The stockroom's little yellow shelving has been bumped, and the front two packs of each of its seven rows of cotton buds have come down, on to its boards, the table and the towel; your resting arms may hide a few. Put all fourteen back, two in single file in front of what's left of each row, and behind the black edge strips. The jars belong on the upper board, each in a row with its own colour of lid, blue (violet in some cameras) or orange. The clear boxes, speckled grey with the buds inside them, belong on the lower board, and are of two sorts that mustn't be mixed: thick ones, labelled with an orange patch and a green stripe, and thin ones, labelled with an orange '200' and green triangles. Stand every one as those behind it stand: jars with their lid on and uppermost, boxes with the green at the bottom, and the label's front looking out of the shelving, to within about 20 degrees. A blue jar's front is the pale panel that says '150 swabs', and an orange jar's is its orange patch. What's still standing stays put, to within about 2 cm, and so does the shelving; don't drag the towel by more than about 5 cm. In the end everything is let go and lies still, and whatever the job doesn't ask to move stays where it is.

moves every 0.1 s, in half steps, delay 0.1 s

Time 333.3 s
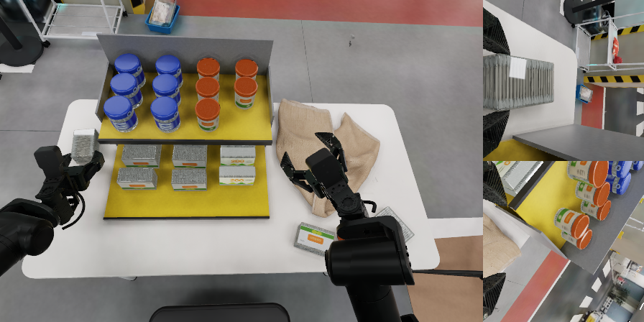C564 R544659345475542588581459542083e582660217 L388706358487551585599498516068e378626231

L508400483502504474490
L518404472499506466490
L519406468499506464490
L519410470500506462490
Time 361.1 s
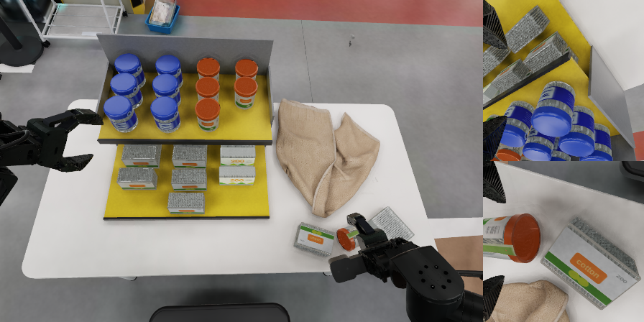C564 R592709294509592538465467588089e630596222 L424660341542576550537436567083e380631228

R500522504
R500518504
R500518502
R500514502
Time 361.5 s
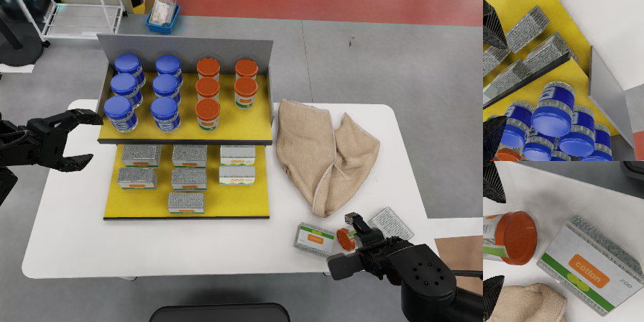C564 R593712296509592538465467588089e630600223 L424660341542576550537436567083e380631228

R500514502
R502514502
R502512500498498500460
R500508500500498500460
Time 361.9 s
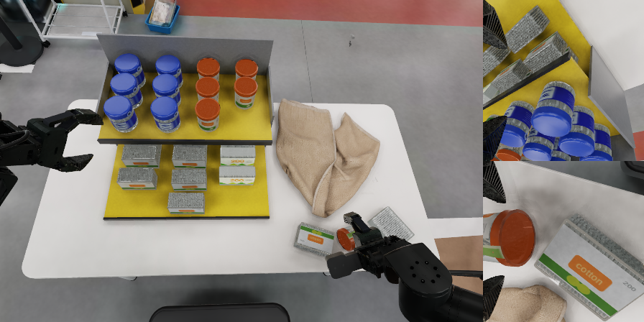C564 R593715296509592537465468588084e630601223 L424660341542576550537436567083e380631228

R500504500500500500460
R500504498500500500460
R502504498498500500460
R502504498498500500460
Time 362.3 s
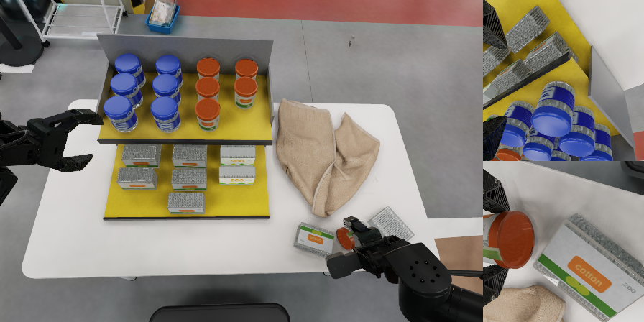C564 R593715297508592538465467588059e630601223 L424660341542576550537436567083e380631228

R502504498500500500460
hold
R502504498
R502504498
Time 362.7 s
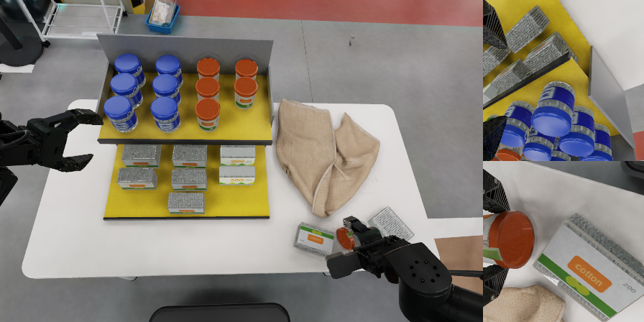C564 R593715297508592538465467588059e630601223 L424660341542576550537436567083e380631228

R502504496
R502504496
R502502498
R502502498
R502502496
R502502496
R502504496
R502482498
R502462498
R495436514498502502490
R489422531499504506490
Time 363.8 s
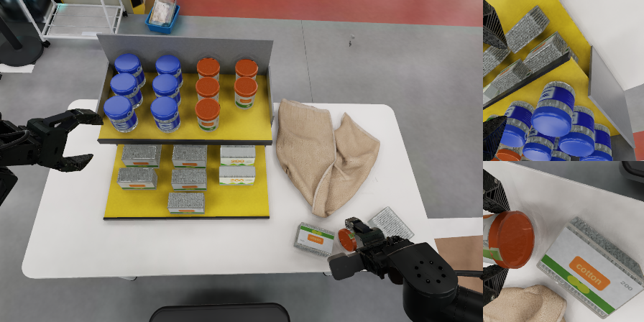C564 R593710295508593535466470589059e630597223 L424660341542576550537436567083e380631228

R467416557499504516490
R450420573496504522490
R447434577498506522490
R448448569502506522490
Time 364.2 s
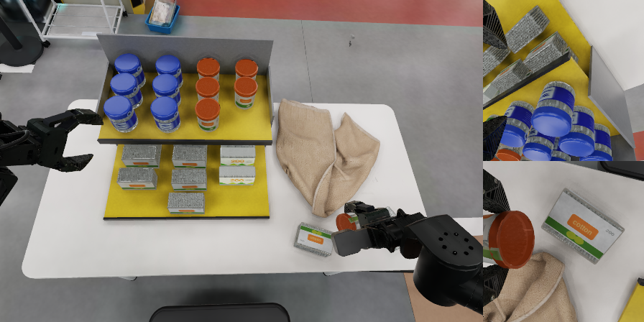C564 R585696305497595530474470592059e630594224 L424660341542576550537436567083e380631228

R445460557498504522490
R468472541499502512490
R466472541501502514490
R454470542498504520490
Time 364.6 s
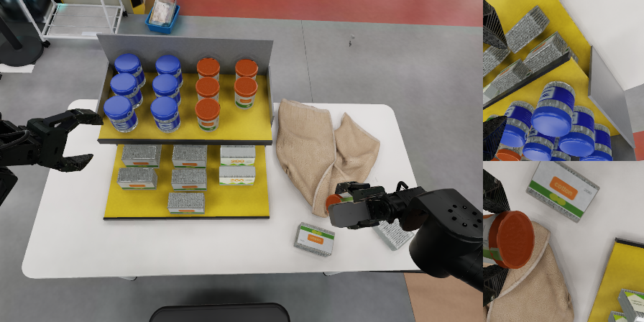C564 R576691312486595528480470593059e629599228 L424660341542576550537436567083e380631228

R447462555498506524490
R465474539499504516490
R465474537499502516490
R454470542498504520490
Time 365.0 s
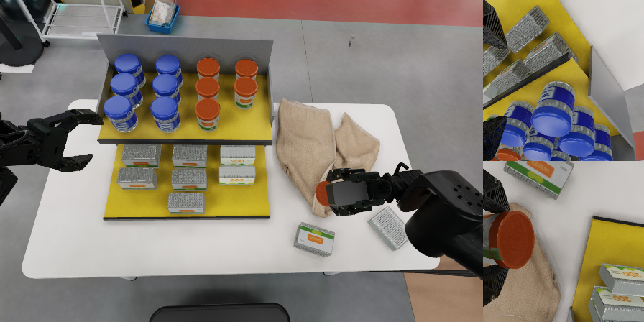C564 R569687319475593526487470594059e627604232 L424660341542576550537436567083e380631228

R447464553498506524490
R444464551498504526490
R444462551498504526490
R450464547498506524490e477542528
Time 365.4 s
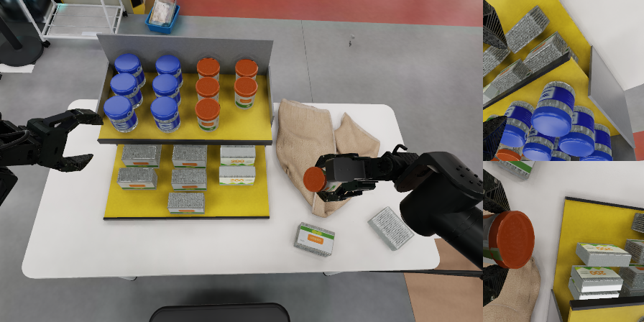C564 R557681328459588524496472596059e624611238 L424660341542576550537436567083e380631228

R448464547498506526490e475542528
R444468545497506528490
R452470543496504524490
R450466545498504526490
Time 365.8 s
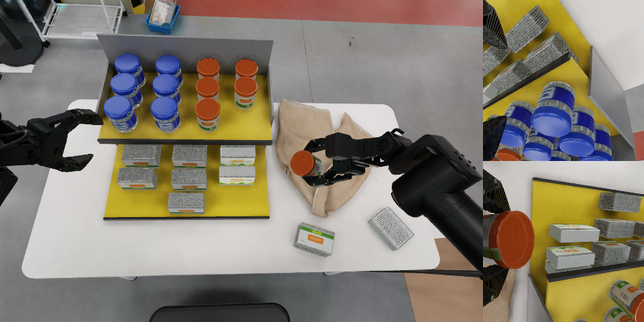C564 R548676335446581523504475597059e619618243 L424660341542576550537436567083e380631228

R446464547499506528490
R454470540498504524490
R452468543498504526490
R448468545497506528490
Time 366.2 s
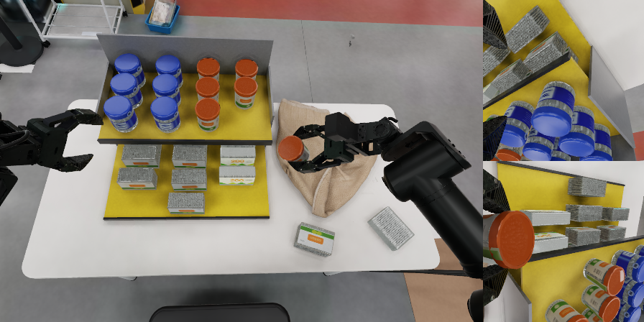C564 R538670343433571523511479597059e614623248 L424660341542576550537436567083e380631228

R454472540498506524490
R452474541498506524490
R446472547497506528490
R452476541498506526490
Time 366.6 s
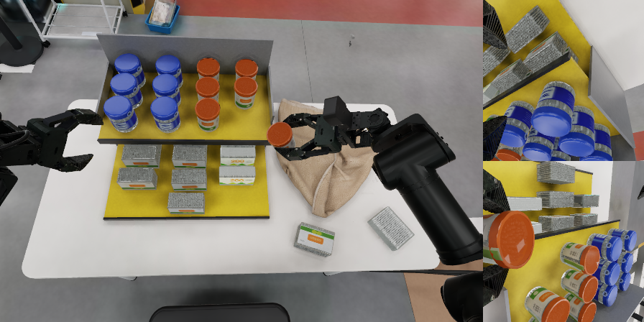C564 R527666352421557524519486597059e606629254 L424660341542576550537436567083e380631228

R452480541498506526490
R448484543497508528490
R453488538496506524490
R459488534498504520490
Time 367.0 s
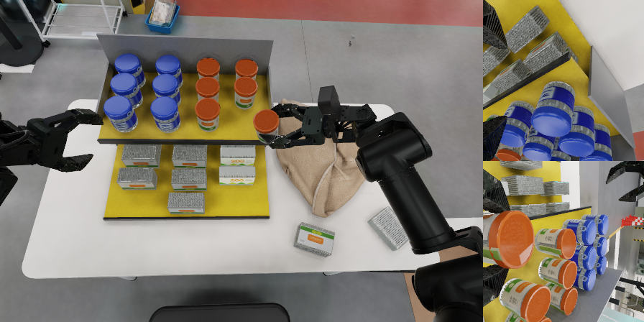C564 R519664358414544526525491596059e598633258 L424660341542576550537436567083e380631228

R465488531498506518490
R466488527497504516490
R474488522499504514490
R485490515501502508490
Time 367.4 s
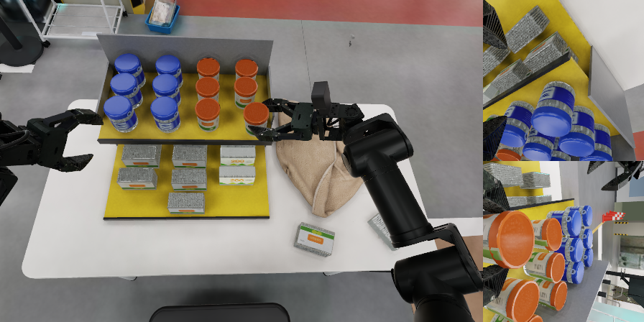C564 R512663364410534528529497596059e591636262 L424660341542576550537436567083e380631228

R489492511501502506490
R489492513501502506490
R485490513501502508490
R487490513501502508490
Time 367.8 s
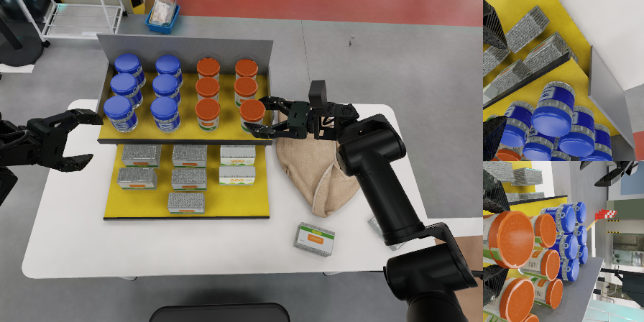C564 R509662366409530529530499595059e588637263 L424660341542576550537436567083e380631228

R489492513501502508490
R489492513501502508490
R491492509
R495492507
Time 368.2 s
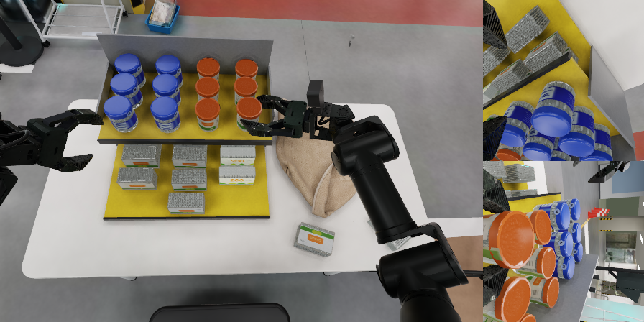C564 R507663367408527530531501595059e586638264 L424660341542576550537436567083e380631228

R498490504
R500492504
R500492504
R500492504
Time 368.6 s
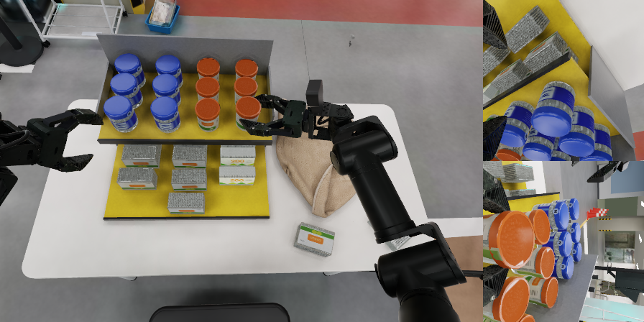C564 R507662368408526530531501595059e585638264 L424660341542576550537436567083e380631228

R500494502
hold
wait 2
R500504500500496498490
R500512498500490498490
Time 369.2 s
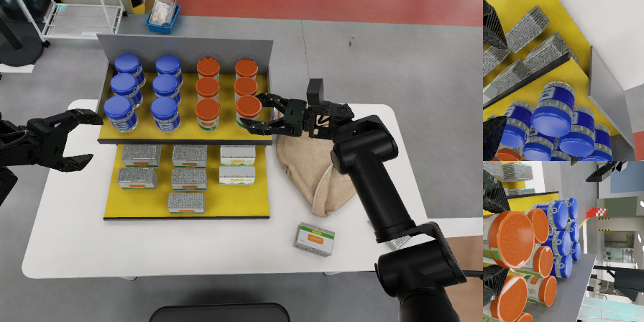C564 R507661368408526530531500595059e585637265 L424660341542576550537436567083e380631228

R500522500500488496490
R500528504500490496490
R500518504500494498490
R500516504
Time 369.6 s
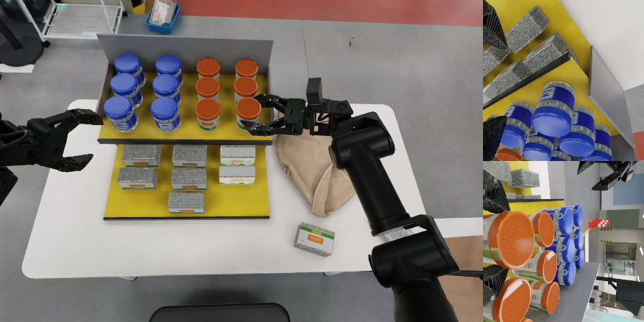C564 R507665368407527523524499597059e581635268 L424660341542576550537436567083e380631228

R500516504
R498520504
R498516502
R500514502
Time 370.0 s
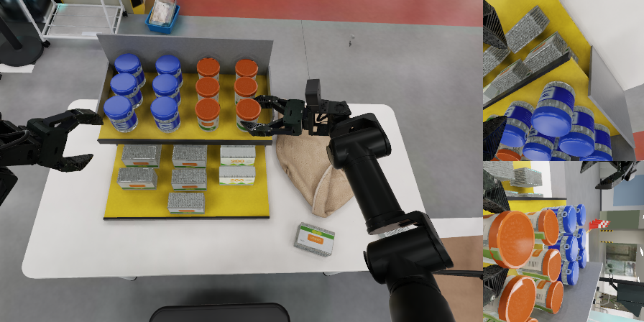C564 R507667369407527523523499597059e579635270 L424660341542576550537436567083e380631228

R500514504
R500512502498500498517
R498508500498500498517
R500506500500500498515
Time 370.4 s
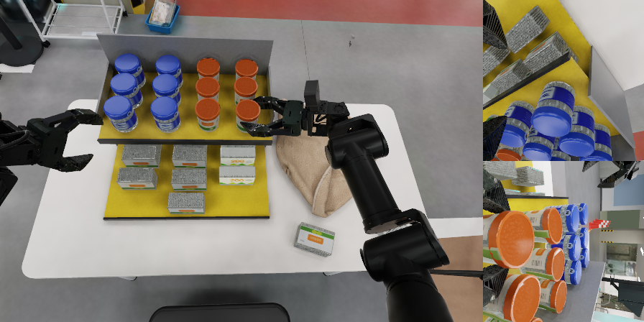C564 R507669370407528523524500597064e578635271 L424660341542576550537436567083e380631228

R500506498500500498507
R500506498
R500506498
R502506498
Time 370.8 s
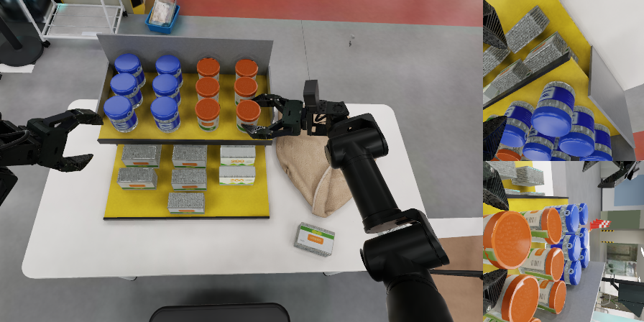C564 R507669370407528523523499597075e578634271 L424660341542576550537436567083e380631228

R502504500
hold
hold
hold
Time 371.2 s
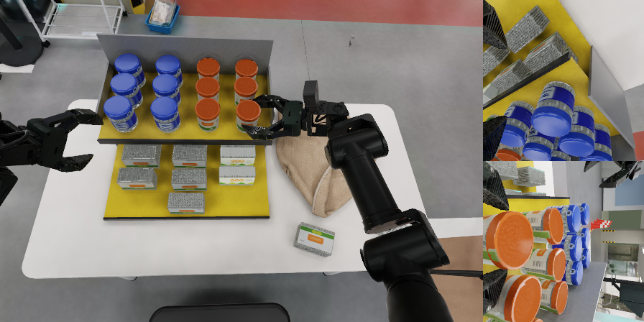C564 R507669369407528523523500597075e578635270 L424660341542576550537436567083e380631228

hold
R520494496
R537490491
R557480485
R564476480500498498500
R545482486
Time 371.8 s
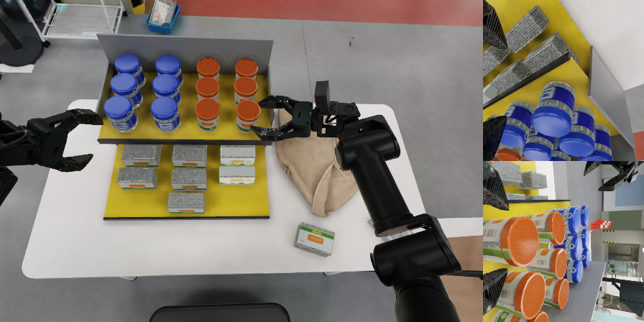C564 R517667366407529522523500597075e585634267 L424660341542576550537436567083e380631228

R542486478499500490506
R546490460497498484506
R554488459498498482505
R546504454496498480507
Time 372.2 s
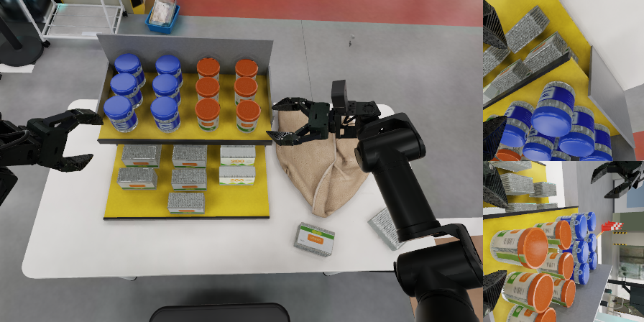C564 R524665362409537521522500598079e594633263 L424660341542576550537436567083e380631228

R541516446496500478505
R541524440494500476500
R538530436494500476506
R534530437494500476505
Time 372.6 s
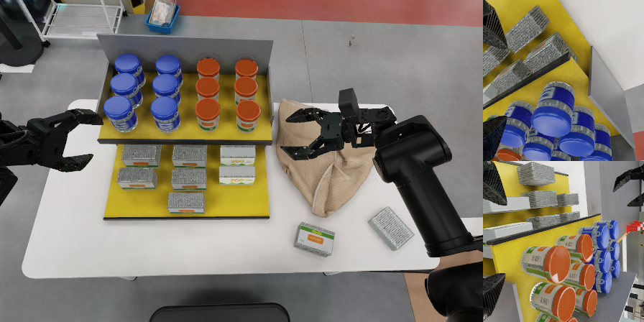C564 R534669350417553520523500597085e606629254 L424660341542576550537436567083e380631228

R532534435492498477500
R530534437494500476500
R531534439494500476500
R530534435494500476500
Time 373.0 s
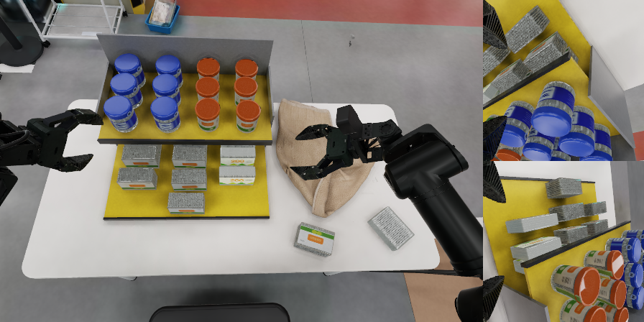C564 R540675340426565517524501597089e613626247 L424660341542576550537436567083e380631228

R530534437494500476500
R528536433492500479500e523486466
R528534435494502478500e521486468
R526532435494502478500
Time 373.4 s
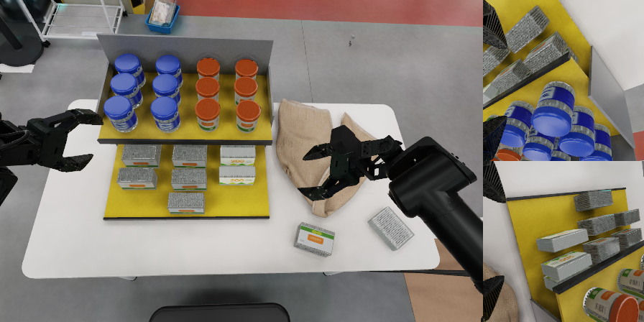C564 R546682327438577515525502597089e618622241 L424660341542576550537436567083e380631228

R528530435494500478500
R526532437494500478500
R526534435494502478500
R524532434494502478500
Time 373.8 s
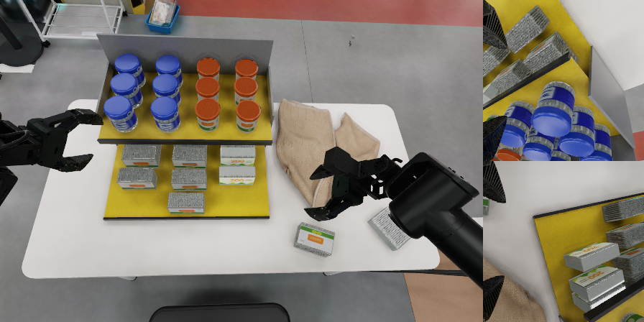C564 R553689314453587513528501596089e623617235 L424660341542576550537436567083e380631228

R524532432494502478500
R522528438494500482500
R519524446495500486500
R516520456495500486500
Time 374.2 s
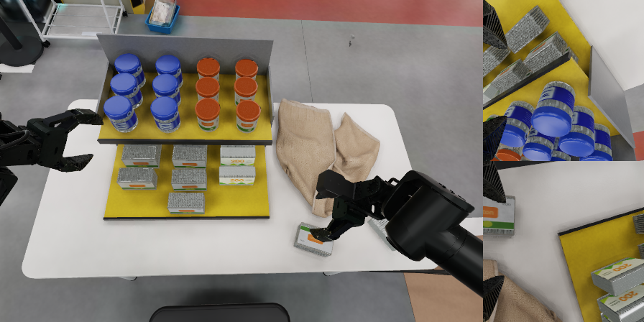C564 R557694304464593511529500596089e625614232 L424660341542576550537436567083e380631228

R511516463497500490500
R502508480
R506506481498500496500
R506506483497500494500
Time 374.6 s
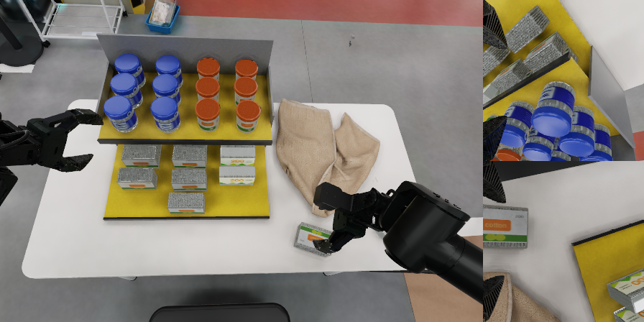C564 R560697298470595509530500595089e625613231 L424660341542576550537436567083e380631228

R505506484
R501506486500500496500
R503506484
R501506484498500496500
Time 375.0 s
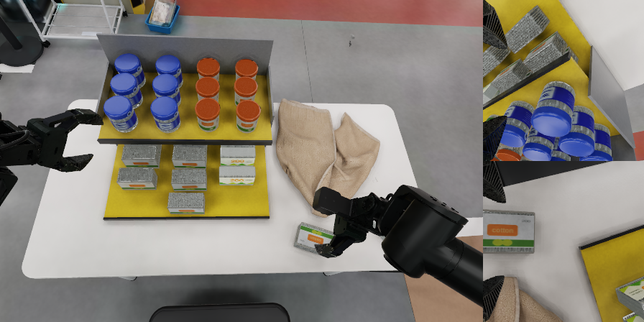C564 R561699295473596509530500595089e626612230 L424660341542576550537436567083e380631228

R505504484
R497502490
R498500496
hold
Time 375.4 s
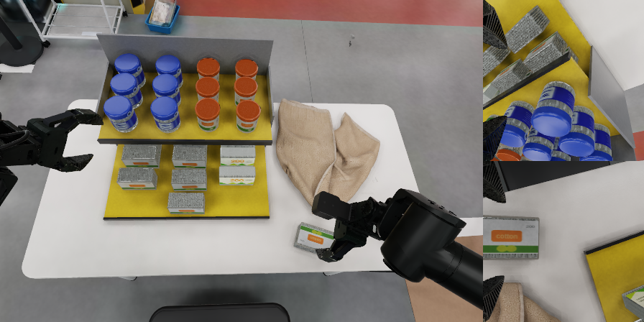C564 R562700293475597507531501595089e626613230 L424660341542576550537436567083e380631228

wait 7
R492514501
R484528501500498498500
R482542500
R482544502
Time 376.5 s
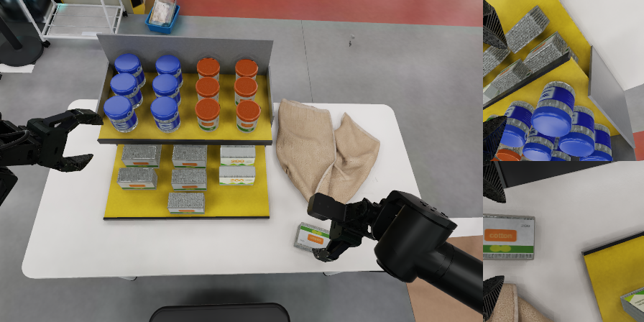C564 R560704294475597508529500596089e624616231 L424660341542576550537436567083e380631228

R492530501
R494526501
R496526502
R494526499
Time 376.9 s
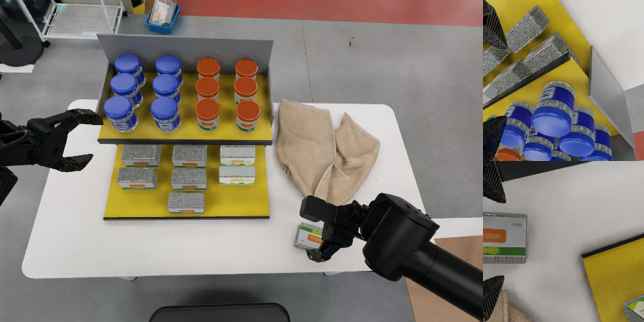C564 R558709294475597508529500596089e622620232 L424660341542576550537436567083e380631228

R496522500
R498520500
R498518500
R498514500
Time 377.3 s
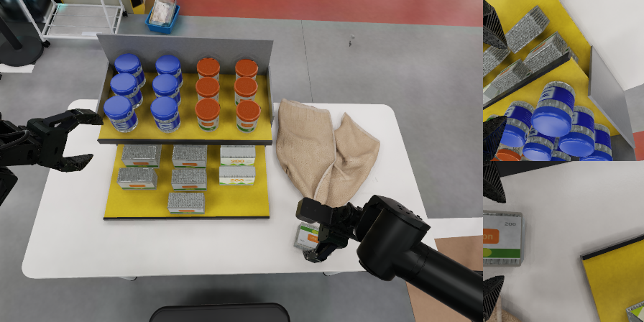C564 R557713294475597507529500596089e621623233 L424660341542576550537436567083e380631228

R500514500
R500514502
R500512500500502500460
R500508500500500500460
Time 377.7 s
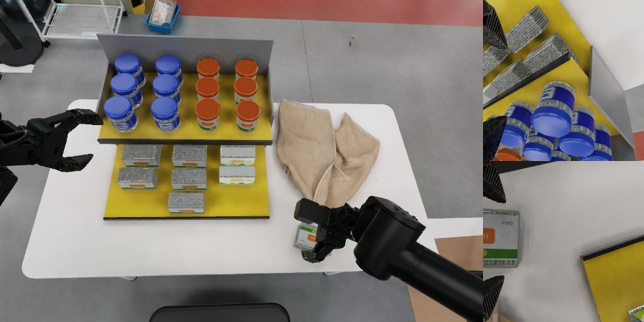C564 R556715294475597508529500596087e620624233 L424660341542576550537436567083e380631228

R502506498500500500460
R502504498500500498460
R504504498500502498460
R504504498500502500460
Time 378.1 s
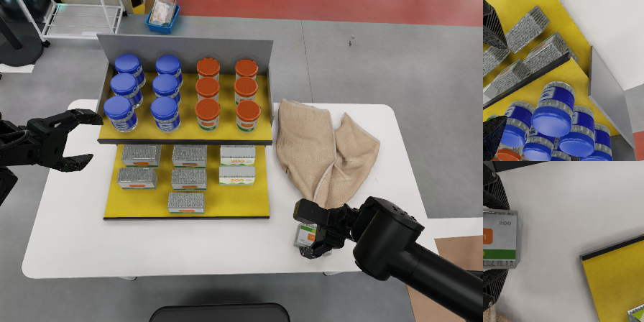C564 R556715295475597508529500596068e620624233 L424660341542576550537436567083e380631228

R504504498
R504504498
R504504498
R504504498
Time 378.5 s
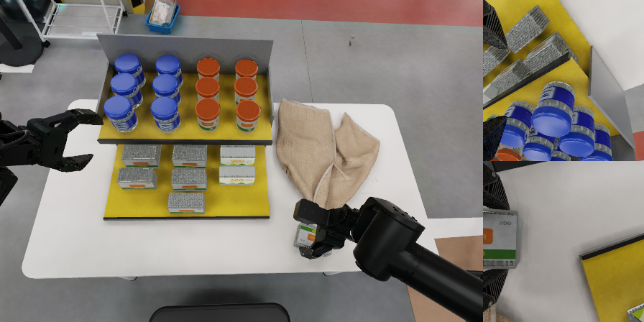C564 R556715295475596508530499596068e620624232 L424660341542576550537436567083e380631227

R504504498
R504504498
R504504498
R504504498
R504504498
R504504498
R504504498
R504482498 L510502495506502501500
R502460498 L521504488514502505500
R483438510501504506490 L534508479519506508500
R466430519503508514490 L544512472521508508500
R472450519505506510490 L532510479514504505500
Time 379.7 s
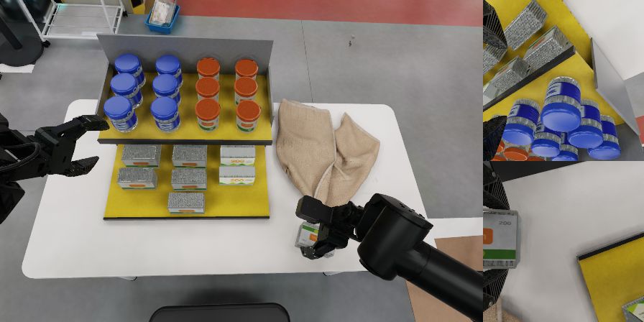C564 R554706294472596508533502594068e621623233 L429661338540571559543429556083e381634221

R462464520505510514490 L534510475517504506494
R442464519504514522490 L540506474525506510494
R444464521504514522490 L541512468521508506495
R442468519504516522490 L541512466521508506495
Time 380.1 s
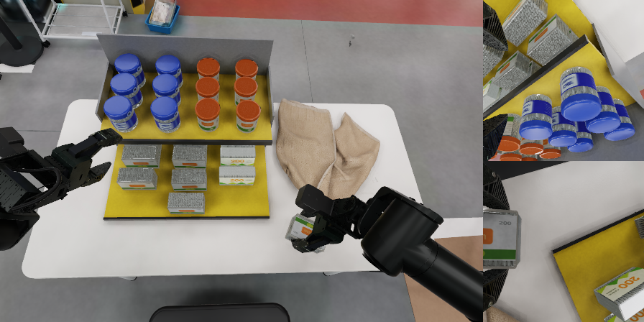C564 R547701297464592512540504592068e619626232 L435662335538565566548425546078e382637213

R434466522504518526490 L543510464525508510500
R441470517504514522490 L541510464521506508500
R446472519504516522490 L539510460521506506500
R436468520504518526490 L542506458527508508500
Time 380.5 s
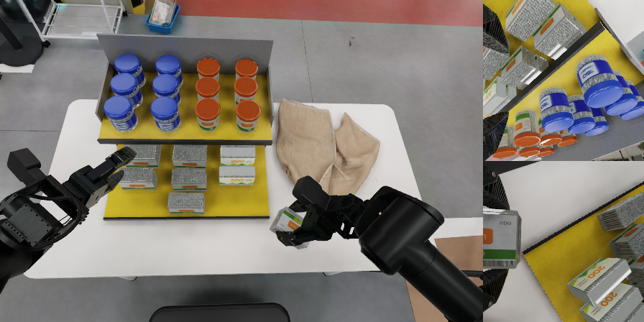C564 R534695301451585519550509586068e613636230 L444664328538553576555421528075e387641201

R445472515504516522490e473534486 L537510460519508506500
R445470515502516522490e471534487 L536510458519508506500
R444464521504520526490 L538504456527508510500
R449470515502516522490 L536508456519508506500
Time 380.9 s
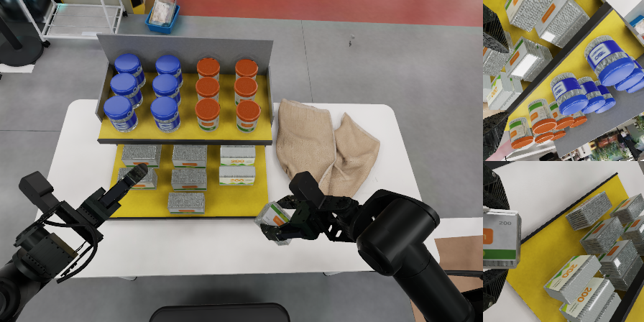C564 R525691304443578526558515580068e606643227 L450664322539543582561422512075e391642191

R449470511502516522490 L536508453518508504500
R442462519504520524490 L535502449527508508500
R449468511502516522490e460530484 L534510453518508504500
R449466511502516522490e462526483 L532510451516508505500
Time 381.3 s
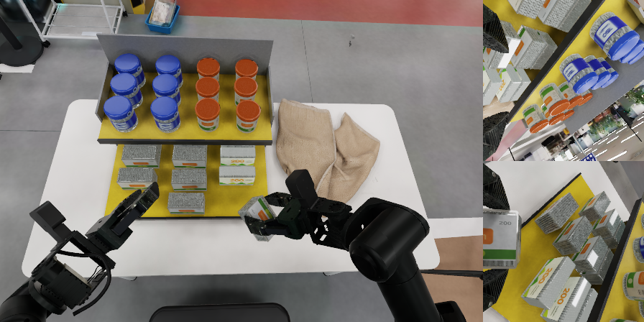C564 R512684306434567535564525573068e594654222 L457665312542530586565425494075e398641177

R450464521502522524490 L533502447525508510500
R451466513500516522490 L531508449518508504500
R451462511500516522490 L531506447518508504500
R447456517500522522490e448522479 L529504443525508508500
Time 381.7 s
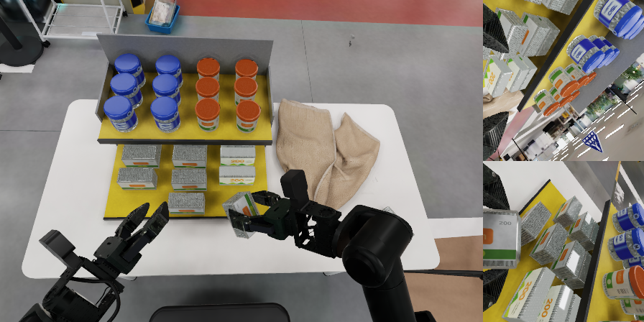C564 R504679310431558544569533564068e584659218 L463664303546516587569432476075e403638167

R451460509500516520490e468512483 L527510449516508505500
R457464510500516520490 L524510454514506505500
R451460513498520522490 L526500451521506508500e531486465
R450460507498516522490 L524508454514506505500
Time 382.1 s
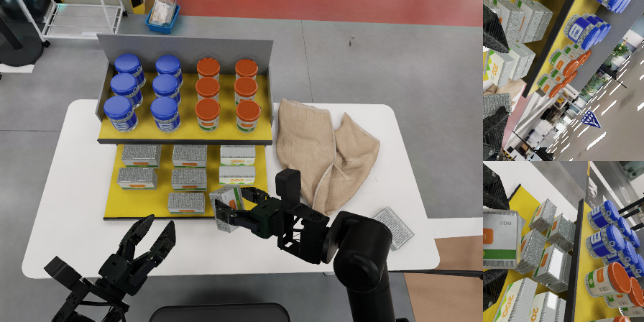C564 R495673312431550552572542555068e577662215 L467663295550506587571440464075e407634161

R459460508500514518490e485504485 L517508466510504503500
R469466509499514514490e503500492 L514504473508504503500
R472476505499510512490 L512504477506504501500
R476480504499510510490 L508504481506502501500
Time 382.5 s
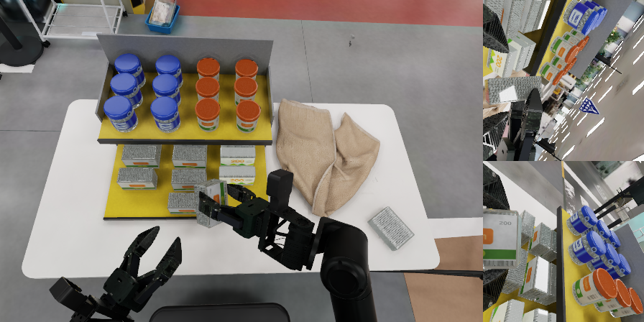C564 R487666313431542558571551548068e571664213 L471664288552500585571445456075e411633157

R486486503499506506490e514498499 L505504489
R488482503501504506490e529494505 L503504494
R495490507500506504490
R488486501501506506490
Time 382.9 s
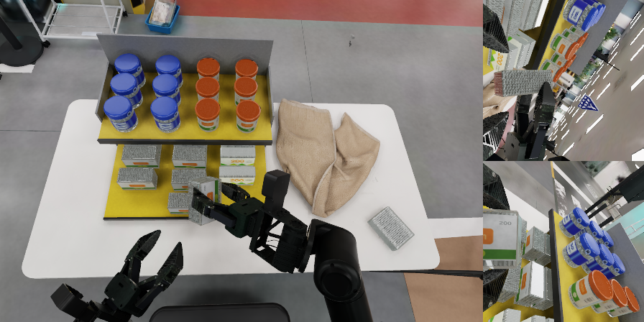C564 R483663314432539562571555544068e572663213 L472664286553499585571446455075e412632156

R488486503501506506490e516496505
R490484503501504506490e527494512
R492490503500502504490
R494490505
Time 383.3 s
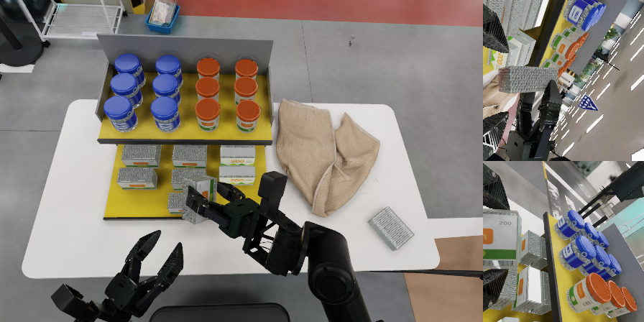C564 R481662314432537563570558541068e573663213 L472664286553499585571446455075e412632156

R498492504
R502492504e513496507
R502494504e515496507
R502496504
